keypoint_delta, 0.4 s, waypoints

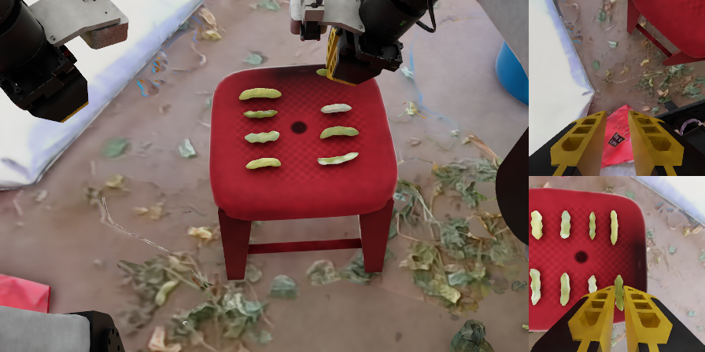R 66 419 434, -48 87 12, -2 -14 99, 10. L -243 349 341, -3 97 24, 66 20 -73, 27. Camera 687, -5 84 54, 100 6 0

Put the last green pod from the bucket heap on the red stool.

R500517504501500498502504489 L500500500504501497498499503
